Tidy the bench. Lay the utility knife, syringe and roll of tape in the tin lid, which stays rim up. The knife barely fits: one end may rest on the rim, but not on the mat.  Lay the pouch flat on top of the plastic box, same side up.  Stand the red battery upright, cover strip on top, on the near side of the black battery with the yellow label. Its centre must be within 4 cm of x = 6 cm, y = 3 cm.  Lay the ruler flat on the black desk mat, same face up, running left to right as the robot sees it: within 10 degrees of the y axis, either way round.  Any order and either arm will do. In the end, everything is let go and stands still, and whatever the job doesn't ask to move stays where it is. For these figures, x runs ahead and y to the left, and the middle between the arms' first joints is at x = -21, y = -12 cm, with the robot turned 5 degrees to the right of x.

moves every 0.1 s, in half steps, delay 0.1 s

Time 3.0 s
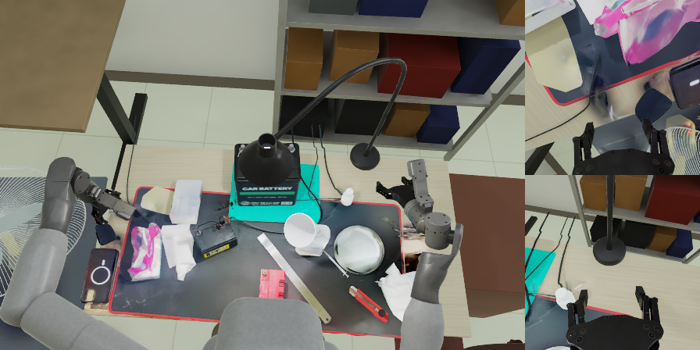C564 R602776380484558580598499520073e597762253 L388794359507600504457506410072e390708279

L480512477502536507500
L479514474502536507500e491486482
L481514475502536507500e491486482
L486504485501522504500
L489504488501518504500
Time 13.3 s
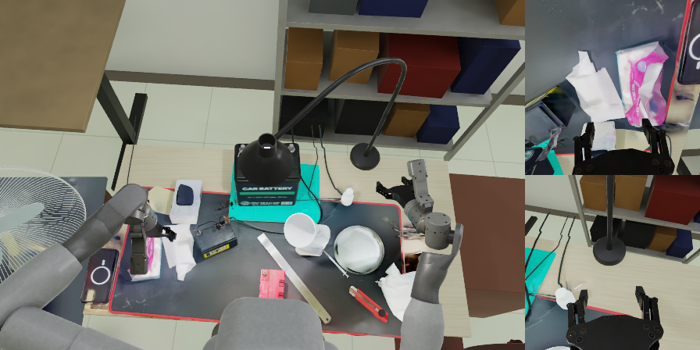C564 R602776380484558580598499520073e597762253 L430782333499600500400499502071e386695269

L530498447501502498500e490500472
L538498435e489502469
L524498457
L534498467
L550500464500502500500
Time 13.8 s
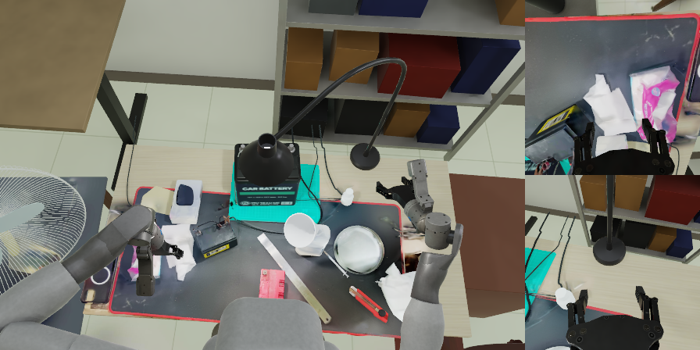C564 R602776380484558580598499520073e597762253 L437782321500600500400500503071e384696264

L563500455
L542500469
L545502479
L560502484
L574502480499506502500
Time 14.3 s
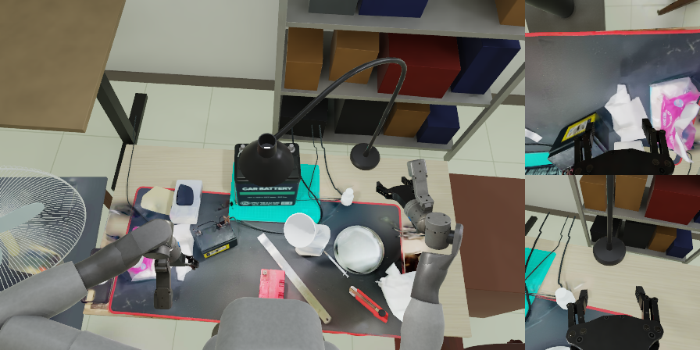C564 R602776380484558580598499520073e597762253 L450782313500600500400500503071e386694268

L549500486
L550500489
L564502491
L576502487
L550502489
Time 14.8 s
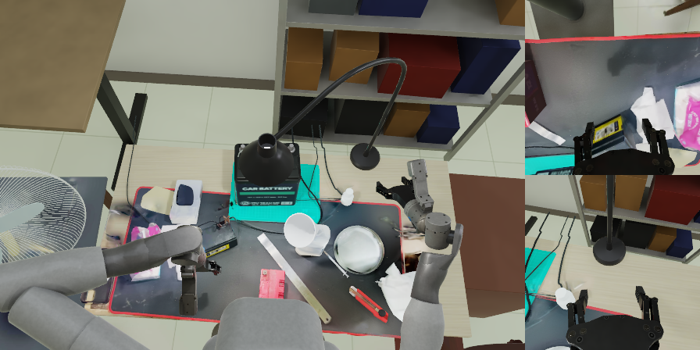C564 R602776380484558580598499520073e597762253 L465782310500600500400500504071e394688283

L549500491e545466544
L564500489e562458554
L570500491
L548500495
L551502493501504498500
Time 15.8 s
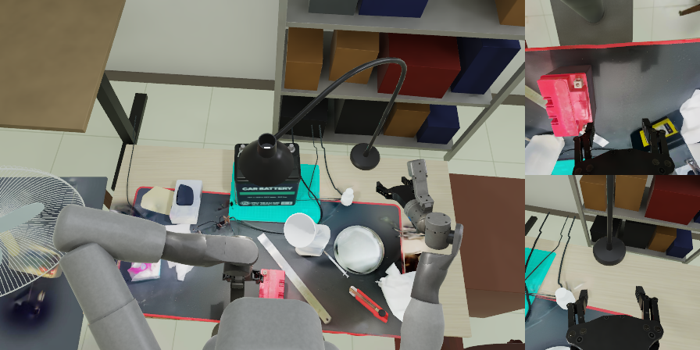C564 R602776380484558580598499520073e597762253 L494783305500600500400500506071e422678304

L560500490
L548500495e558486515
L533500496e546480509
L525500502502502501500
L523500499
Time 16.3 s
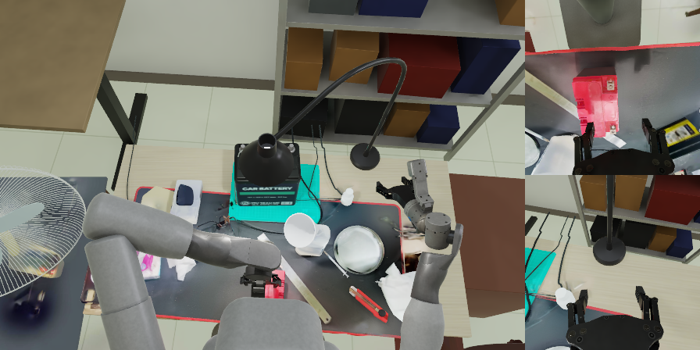C564 R602776380484558580598499520073e597762253 L505783303500600499400500506071e435676309

L524500497
L520500498
L517500499e527488500
L517500499e527484500
L516500501
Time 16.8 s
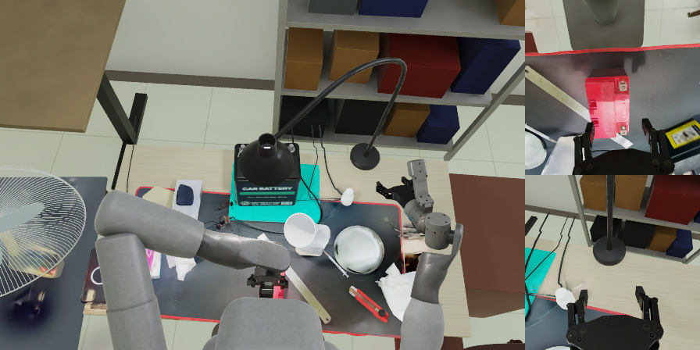C564 R602776380484558580598499520073e597762253 L510783302500600499400500506071e440675310

L515500501
L510500501
L504500499
hold
hold
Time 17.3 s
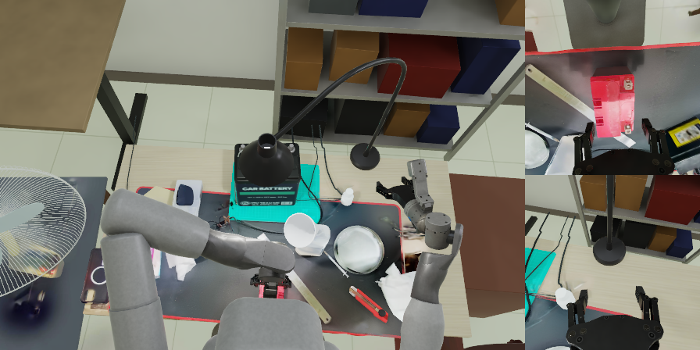C564 R602776380484558580598499520073e597762253 L511783302500600500400500506071e443675310

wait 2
L503506497500504500500
L504510495
L501510496
L501512496
L501514496502502501500
L499512496
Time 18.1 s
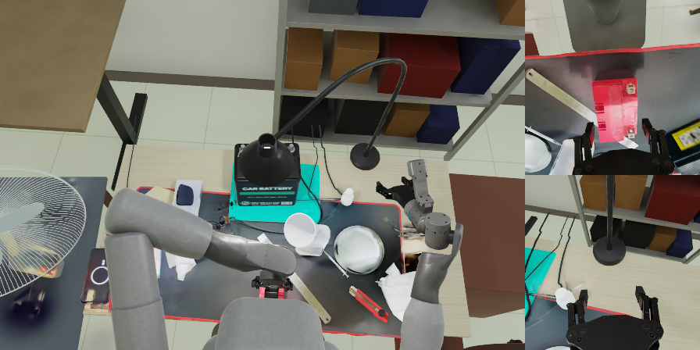C564 R602776380484558580598499520073e597762253 L512785301500600500400500508071e444675310

L499512496
L501514498500502500500
L501512498
L500512500
L499514502
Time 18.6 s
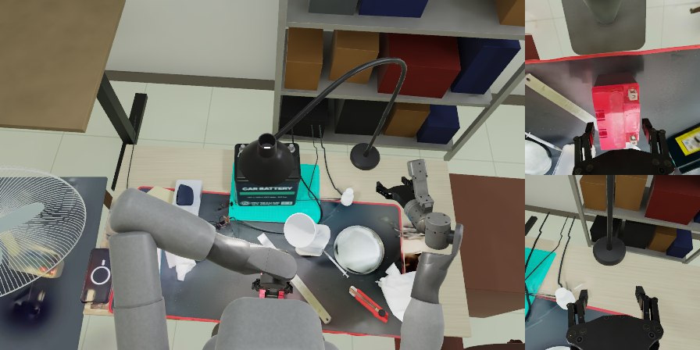C564 R602776380484558580598499520073e597762253 L512788299500600500400500509071e446677311

L499512502
L499512502
L499514504
L499512504
L499506502
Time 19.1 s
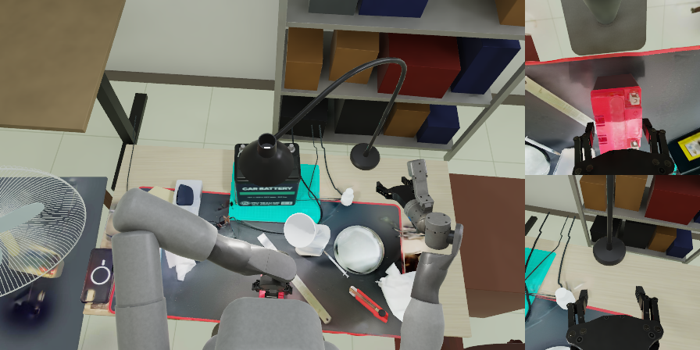C564 R602776380484558580598499520073e597762253 L512791299500600500400500510071e447678312

hold
hold
hold
L499502502500502500460
L499502502500502500460
L501500503500500500460
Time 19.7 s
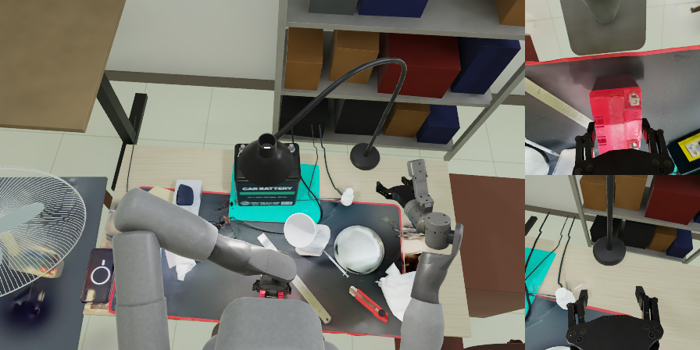C564 R602776380484558580598499520073e597762253 L512791300500600500400500510066e447679312

L501500503500500500460
L501502503500500500460
L495486503
L491470503
L465472512
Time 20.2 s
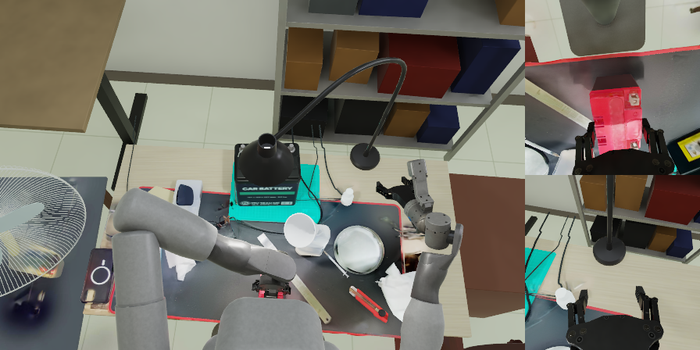C564 R602776380484558580598499520073e597762253 L511790299499600499401499510066e446678312

L447482521
L459492516
L458494512
L446492516
L452494518
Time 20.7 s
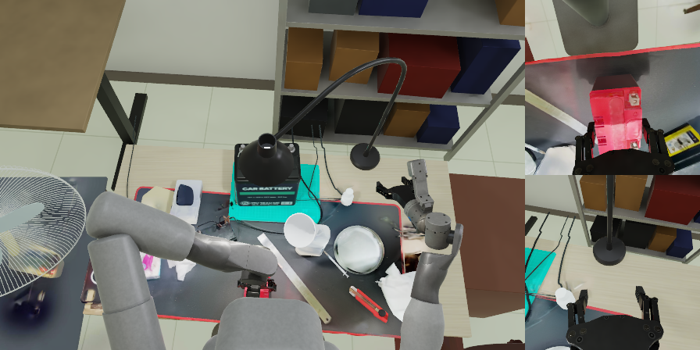C564 R602776380484558580598499520073e597762253 L500788301499600499401500511066e435675308

L455494515e439510480
L446492516e421516470
L454494512
L456494511
L448492517
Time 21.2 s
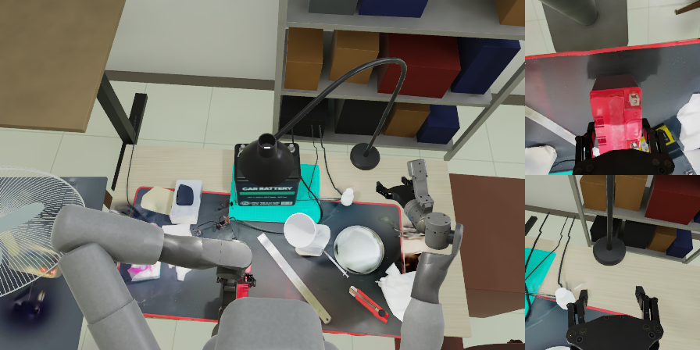C564 R602776380484558580598499520073e597762253 L487788304499600499401499510066e420677302

L455494517e439520468
L465494512e445528469
L472494510
L471494512
L473494512
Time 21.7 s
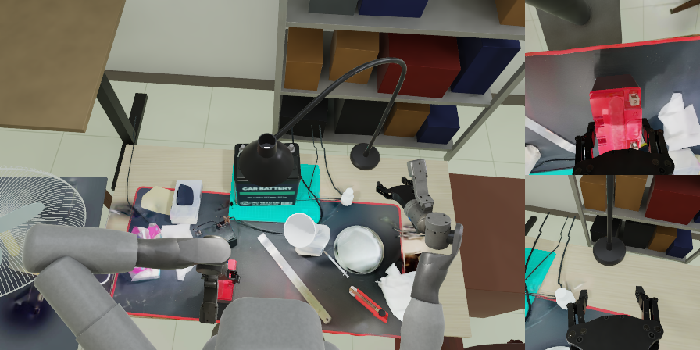C564 R602776380484558580598499520073e597762253 L476788306499600499401500510066e408681295

L482494511e471518480
L491500508e479524487
L498506506
L498508506
L498506508
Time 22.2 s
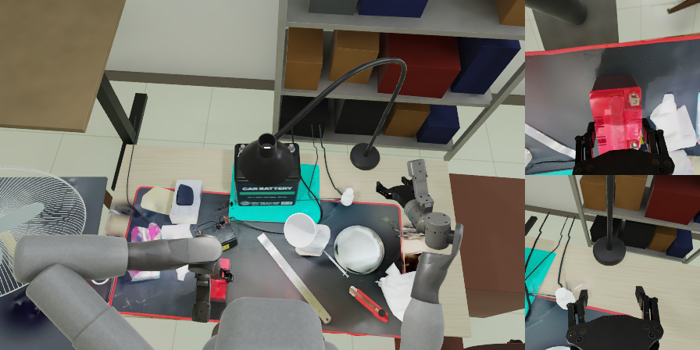C564 R602776380484558580598499520073e597762253 L472789307499600499401499510066e403684292

L500506506
L503508505
L503504505503500499514e494516498
L502500507503500499505e492514498
L501500504
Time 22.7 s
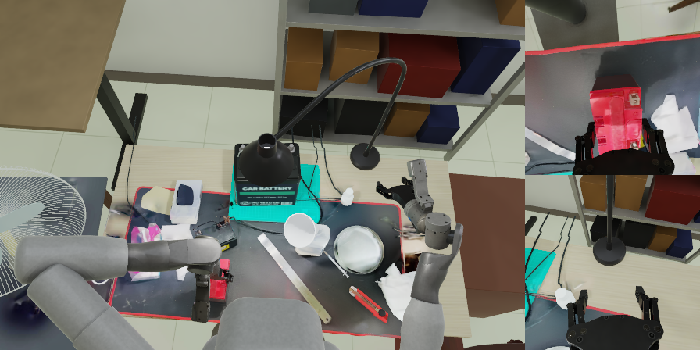C564 R602776380484558580598499520073e598762253 L472791308500600500401500510068e402686292

hold
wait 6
R497510484486494504500 L500480500
R492520468472486508500 L500460500
R495520463470484509500 L499456504499498497500
R496522461468484507500 L494462504497494495500
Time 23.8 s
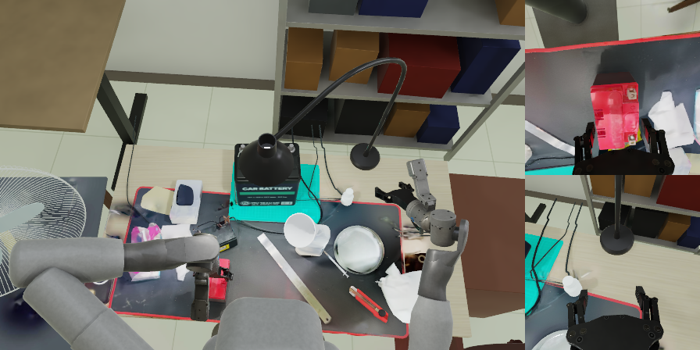C564 R600778375476567570596507526073e603758254 L471787308500600499400500510069e400686290

R497524459468484507500 L486474504490486491500
R497522459468484508500 L482484505485478487500
R495524456468486500500 L479490508484474484500
R496522454469484492500 L477492505482474484500
R493522449468482488500 L475494505482474484500
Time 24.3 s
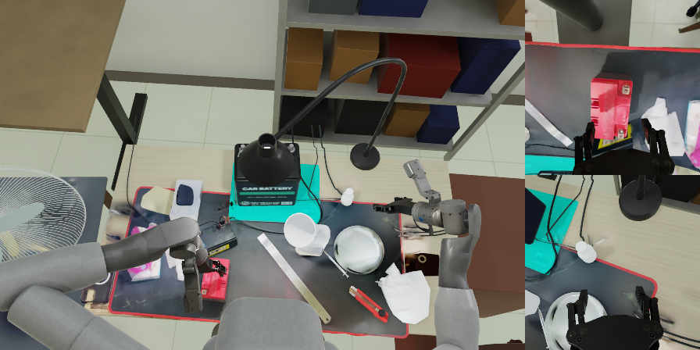C564 R598785364464582544591520536073e617746257 L467782308511599489401510494069e393687281

R496524448470484484500e585358515 L475494507484474484500
R497524444468486481500e575348522 L475494507484474484500
R506530430463484477500e554348534 L475494507482474484500
R515532421462484475500e536368533 L473494506482474486500
R517528421466484476500e517390531 L473494506482474486500
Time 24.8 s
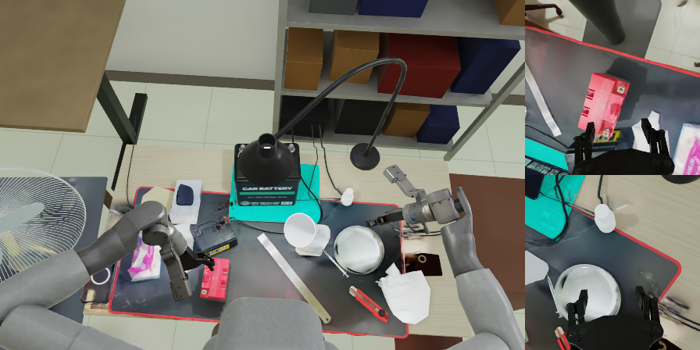C564 R593790352467593518586522545073e629723262 L461780309529593478407521469069e387692271

R511518421482484479493e516426501 L484496505490484491500e490520480
R500510429495484484493 L492500504499494497500e495514490
R489512429500486487495
R484514427499486489492
R484514425499486489492
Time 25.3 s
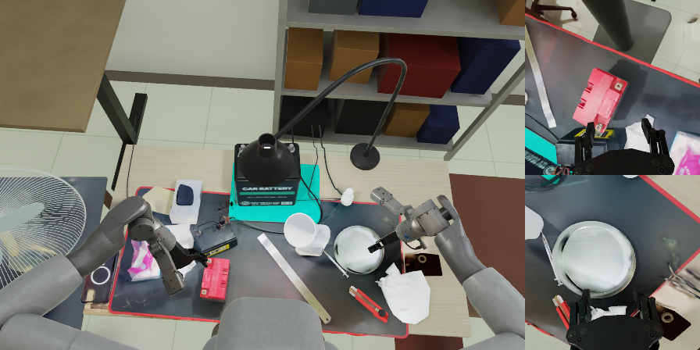C564 R593795333480598504583515554065e633709260 L458779310536590476412524460069e385695267

R486512428499486489495
R490506453498492493500
R490506453500492494493
R491508443501488492493
R484512425499486491495
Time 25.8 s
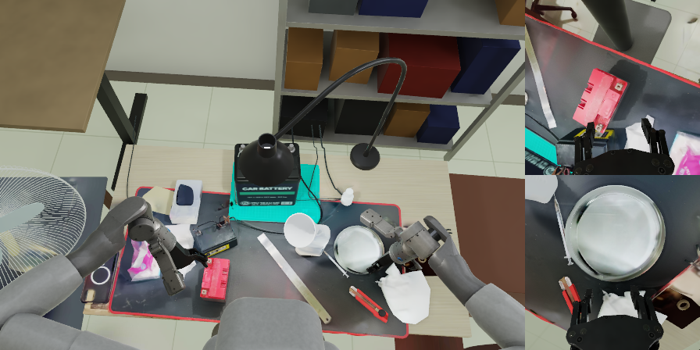C564 R590797319488599502578508562056e636705253 L459779310536590476412524460069e385695267

R490508453498492493500
R488506454500492494489
R491506451501490492489
R486508441498488493493
R491506457500490494500
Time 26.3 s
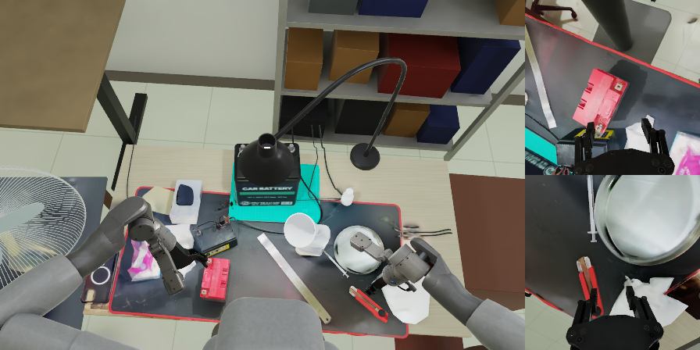C564 R587800304494600501573504568044e637702248 L459779310536590476412524460069e385695267

R492504472499494497500
R495504477499496497500
R497502478
R495502477501496498500
R495502482501496496500
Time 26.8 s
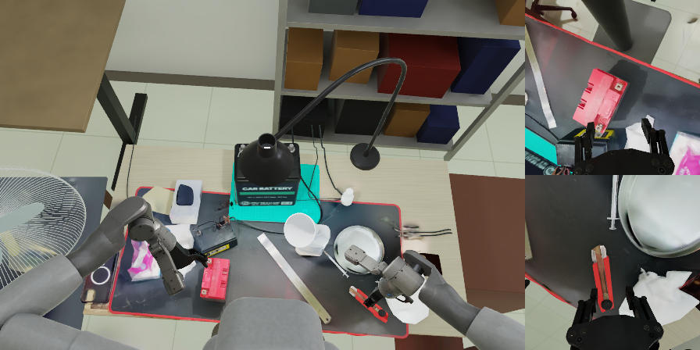C564 R586801298497600500569502572043e637701246 L459779310536590476412524460069e385695267

R497504482
R497502484499496497500
R496502486
R495500488
R498500493
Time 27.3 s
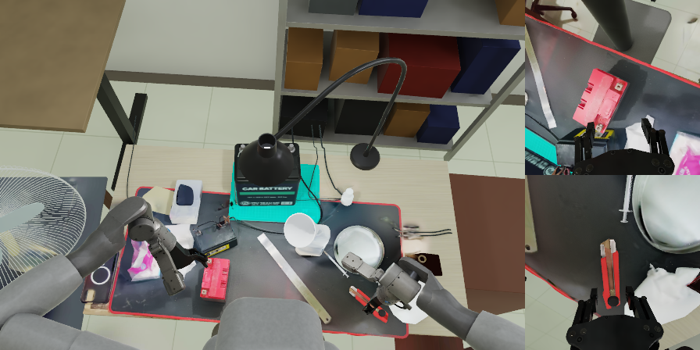C564 R585802294500600500568500574043e638701245 L459779310536590476412524460069e385695267

hold
hold
hold
R499506502501498498500
R497512503
R495512503500496500500
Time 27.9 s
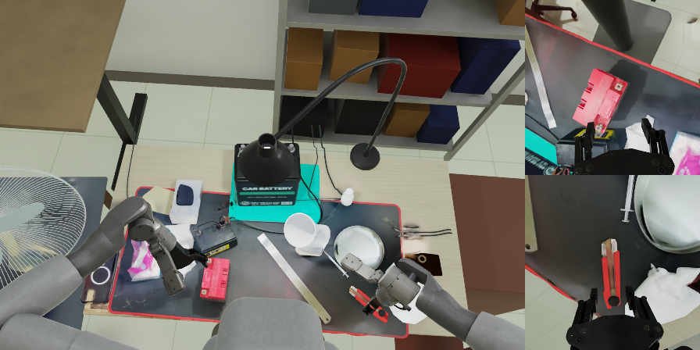C564 R585802293500600500567499574043e638701246 L459779310536590476412524460069e385695267

R499512504
R499514504
R499514502498498499500
R499514502
R499514504
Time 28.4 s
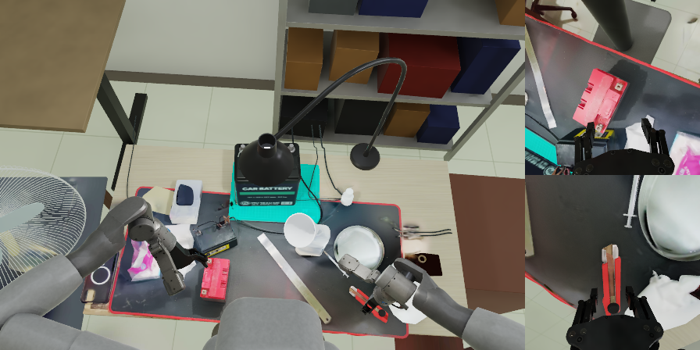C564 R584805294500600500565500576043e637701249 L459779310536590476412524460069e385695267

R499512502500498500500e497488516
R500514500e497488516
R503512503
R501510503
R500510500
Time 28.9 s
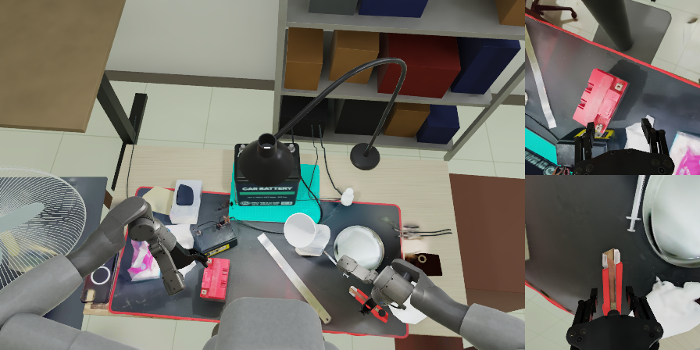C564 R584808295500600500565500576043e636700252 L459779310536590476412524460069e385695267

R500510500
R502510501
R502510501
R502510501
R500500500
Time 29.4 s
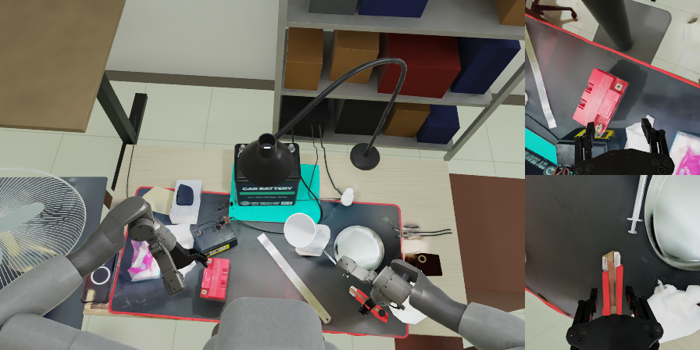C564 R584810295500600500564500576043e636701253 L459779310536590476412524460069e385695267

hold
R500498500
hold
R500500500500500500460
R500500500500500500460
R500500500500500500470
R500500500500500500471
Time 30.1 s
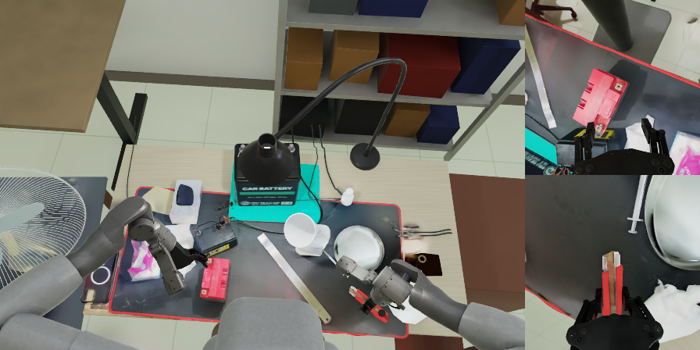C564 R584810295500600500565500576029e636701253 L459779310536590476412524460069e385695267

R500500500500500500472
R500500500500500500472
R500486500
R500472500
R499458504
R498450506
R498468506
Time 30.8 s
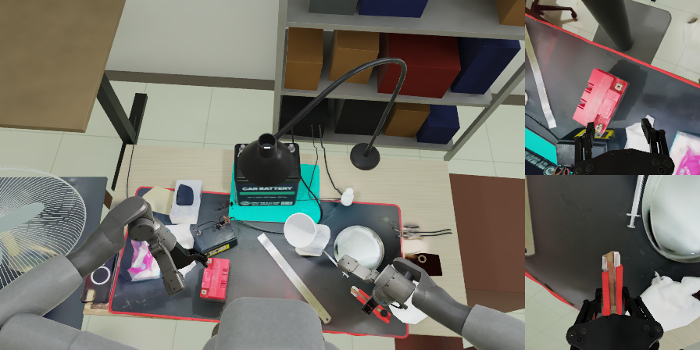C564 R584804294501600499565500576029e637700250 L459779310536590476412524460069e385695267

R500488506
hold
hold
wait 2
R500498521500516500490
R497498541500530500490
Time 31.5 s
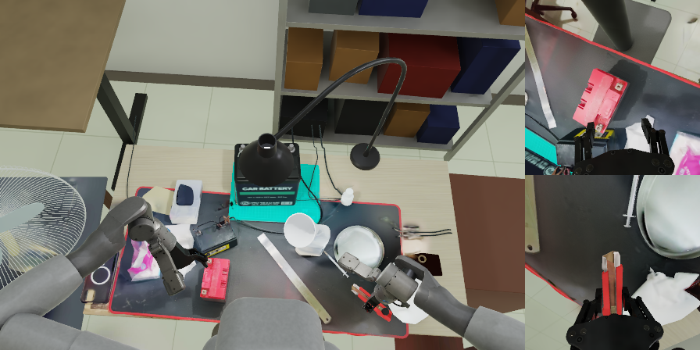C564 R583801295500600500566500575029e637699249 L459779310536590476412524460069e385695267

R498500565503530499490
R497502575503524499490
R497502573501520498490
R497502573500516500490e478484562
R497502575502514501490e473480563
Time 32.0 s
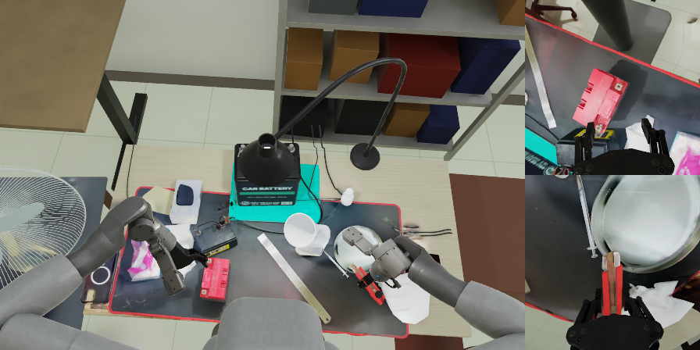C564 R582801310500600499582501558029e634699261 L459779310536590476412524460069e385695267

R499500580503514499490
R500500552501510498490
R500502552501510498490
R496504564500512500490
R497504573503512499490e463482555
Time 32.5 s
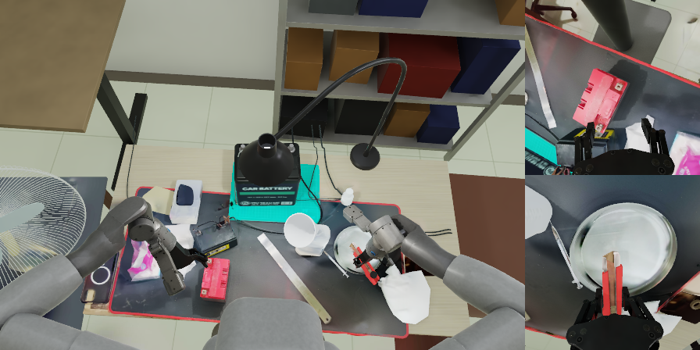C564 R582802325500600499588500548029e628697273 L459779310536590476412524460069e385695267

R497520549502508501490e466484548
R503530535501504498490
R504534514
R501530503
R499518496500500500514
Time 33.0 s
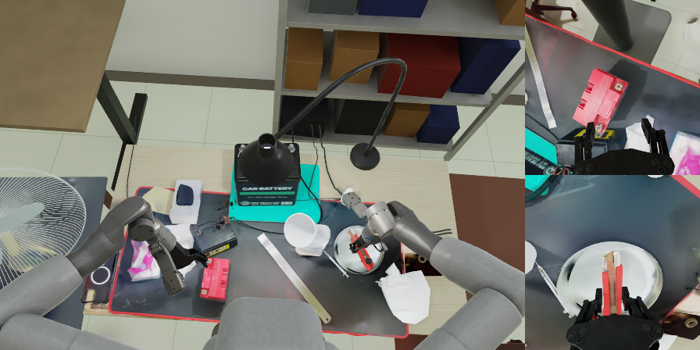C564 R581807335500600500590500544029e621696282 L459779310536590476412524460069e385695267

R499506497500500500511e494494506
R500502500500500500509e494492506
hold
hold
hold
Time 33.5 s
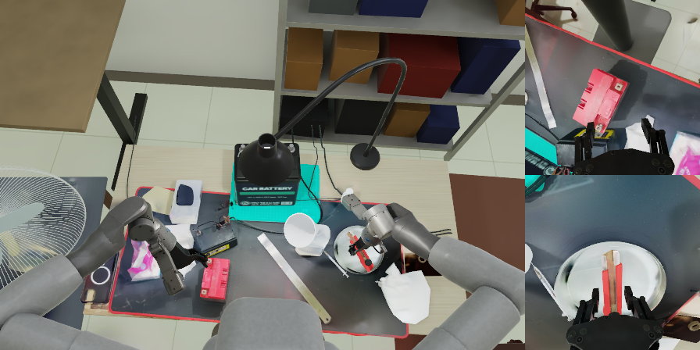C564 R581809335500600500590500544039e621695283 L459779310536590476412524460069e385695267

hold
R499480502
R499462502
R499452502
R497452501
R499470502
R499488502e497486501
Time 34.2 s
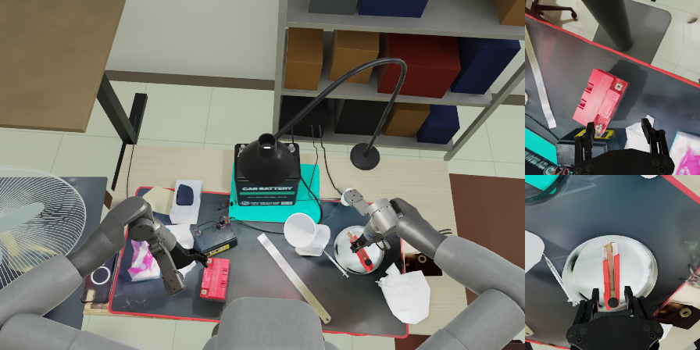C564 R581800335500600500590500543039e622692281 L459779310536590476412524460069e385695267

Re497490503
hold
hold
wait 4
R527504496500504500500
R554508495500508500500
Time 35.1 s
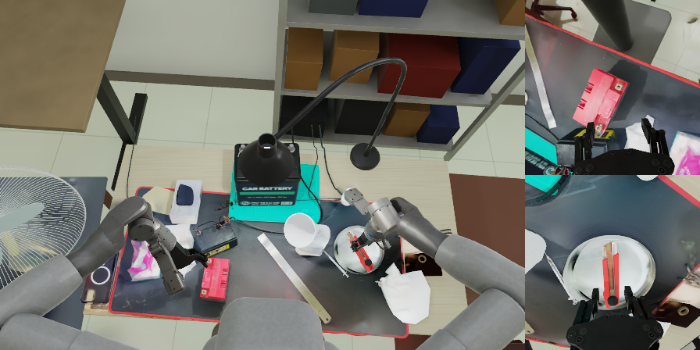C564 R582799335500600500590500543039e622690280 L459779310536590476412524460069e385695267

R575510491498512499500
R576510491498512499500
R577510489500512500500
R549508493500508500500
R549508493498508499500
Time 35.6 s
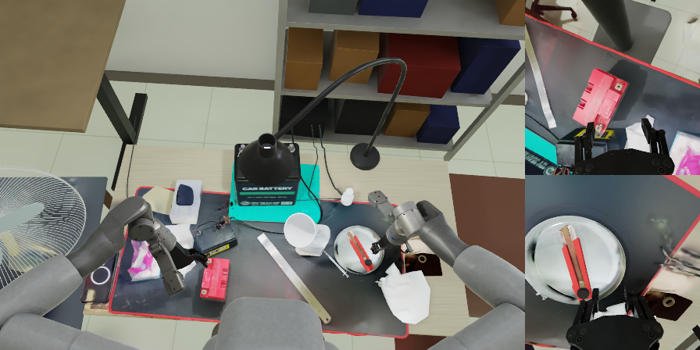C564 R597801333500600500593500536039e628692273 L459779310536590476412524460069e385695267

R561508493500508500500
R579512490501512498500
R549508493499508497500
R548506495498508499500
R555508493500508500500
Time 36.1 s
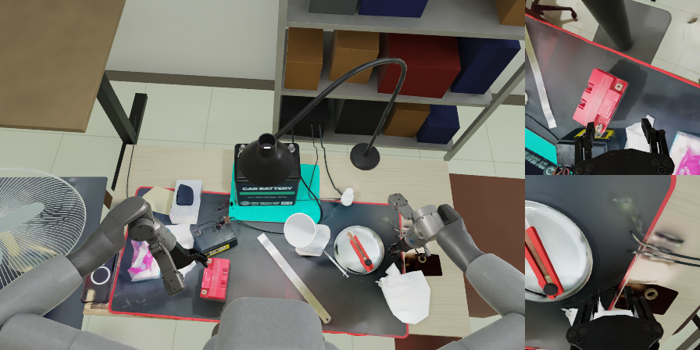C564 R610803332500600500595500530039e630693268 L459779310536590476412524460069e385695267

R563508493501510498500
R548506495500506500500
R532504498
R527504496501504498500e506512487
R526502498501506498500e506514487
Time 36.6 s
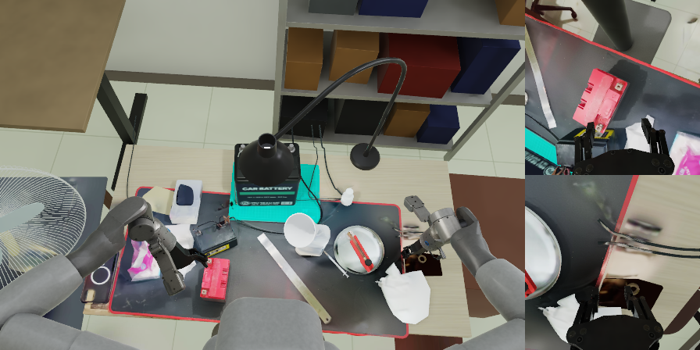C564 R621804330500600500597500526039e632693265 L459779310536590476412524460069e385695267

R525504495
R522504497
R520504496
R520504496500504500500
R520502496
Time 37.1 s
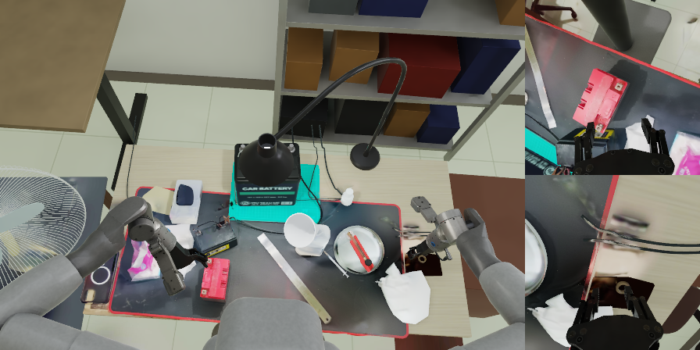C564 R625805330500600500597500524039e633695264 L459779310536590476412524460069e385695267

R518502497
R511502497
R506502500
R504500499
R504500499
R504502499
R504502499
R503500499
R503500497
hold
R503502499
R503500499
hold
R504500499
R504500499
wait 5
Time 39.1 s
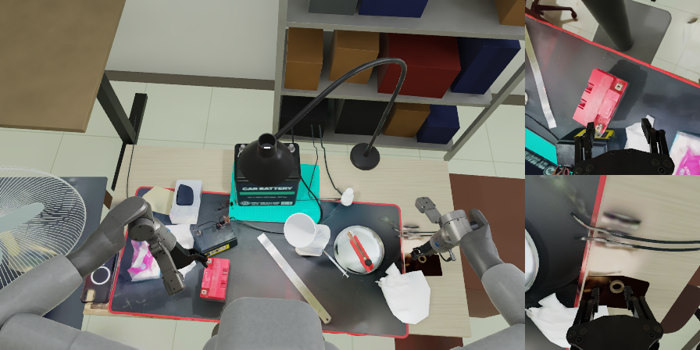C564 R628805330500600500597500523039e633695263 L459779310536590476412524460069e385695267

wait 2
R509510497
R516520495
R513522494
R505520497
R500516500
R499514497
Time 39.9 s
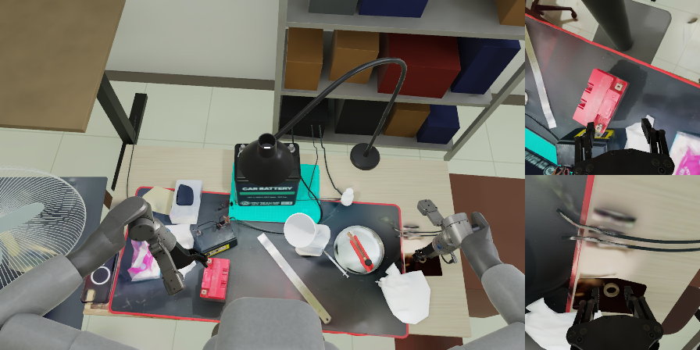C564 R630809329500600500597500522039e632696264 L459779310536590476412524460069e385695267

R498508499498502499461
R500504500498502499461
R499500502500500500474e501508496
R499500502500500500478e502508494
R498502499499500502478
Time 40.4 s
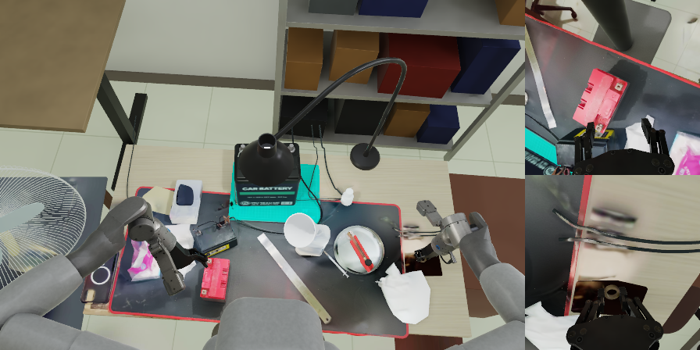C564 R630810329501600499598500522023e632697265 L459779310536590476412524460069e385695267

R498500499500500500478
R499484502
R497470501
R496454505
R496444505
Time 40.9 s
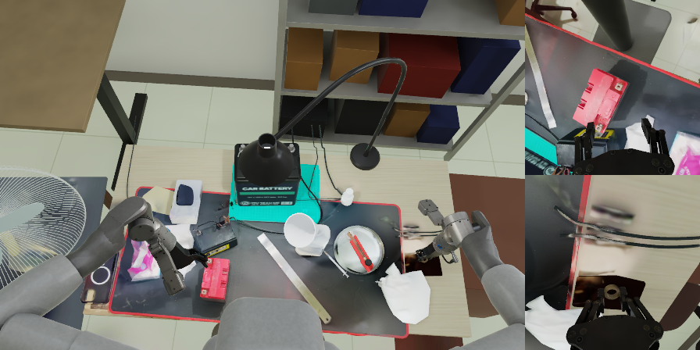C564 R631807328501600499598499522023e633696263 L459779310536590476412524460069e385695267

R496462505
R496486505
hold
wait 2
R475500507502496501490
R453500514502492501490
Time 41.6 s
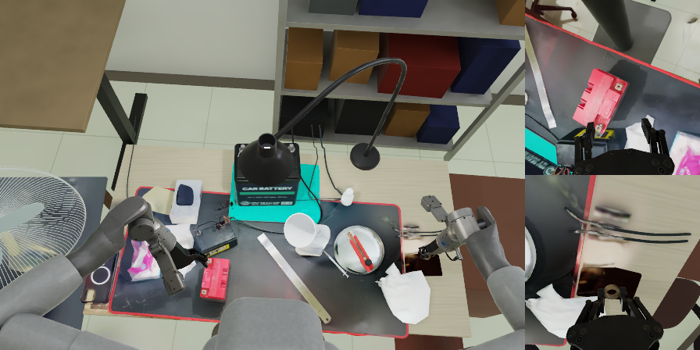C564 R630801329501600500598500522023e634695261 L459779310536590476412524460069e385695267

R433502518499488502490
R429502519500486500490
R436502517500488500490
R434502516500488500490
R431502518500488500490
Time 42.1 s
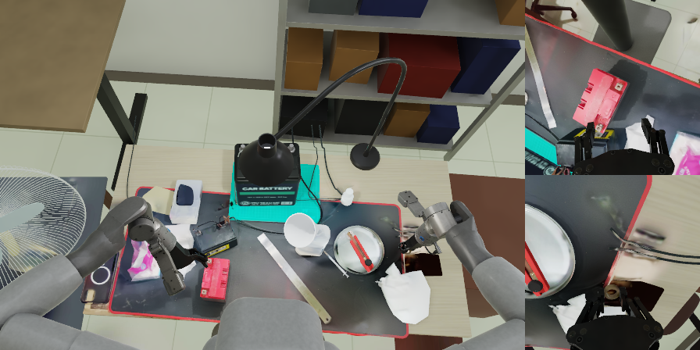C564 R615801333500600500595500530023e631695266 L459779310536590476412524460069e385695267

R434502516499488502490e479486539
R436502515500488500490e476484543
R438500518501488498490
R436500517500488500490
R463502511500492500490
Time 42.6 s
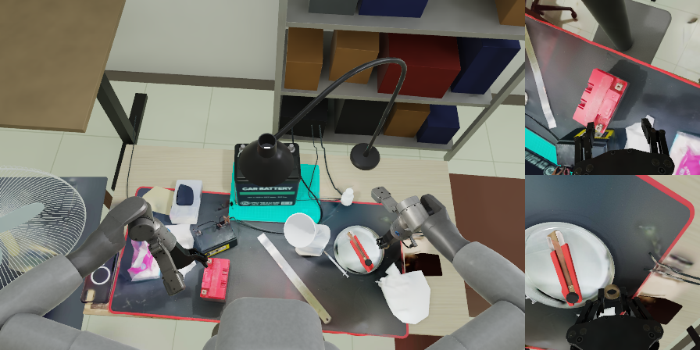C564 R598801337500600500592500540023e626693275 L459779310536590476412524460069e385695267

R472508508
R470514509500496500490
R467514510500494500490e478494529
R477510507e482490524
R492512504
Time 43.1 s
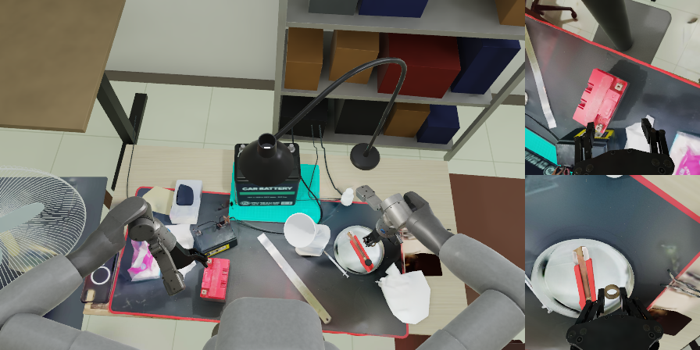C564 R590804339500600500590500544023e622693281 L459779310536590476412524460069e385695267

R499514504
R500518500
R500518500
R502516501
R500516500
